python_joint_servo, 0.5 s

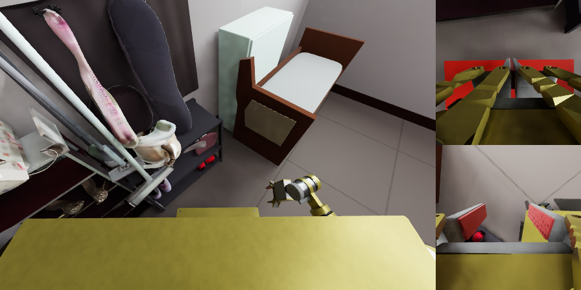R joints -111 93 -117 112 -6 -84 -65, 298 -298 -288, 13 16 -98, -99 3 -13, 70. L joints -63 -114 44 -53 55 -10 -46, 19 510 -508, 30 25 -92, 63 -78 0, 0. Torso joints 10. Base. Camera 63 -2 596, 56 0 -83, -1 -100 0
right.servo_j([-1.934, 1.621, -2.047, 1.960, -0.111, -1.463, -1.137])
right.gripper.move(0.070)
left.servo_j([-1.093, -1.990, 0.773, -0.917, 0.968, -0.179, -0.806])
left.gripper.move(0.000)
torso.move(0.010)
base.move(0.000, 0.000, 0.000)

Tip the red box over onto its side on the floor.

right.gripper.move(0.072)
left.servo_j([-1.196, -1.981, 0.606, -0.797, 0.960, -0.261, -0.675])
base.move(0.000, 0.000, -0.001)
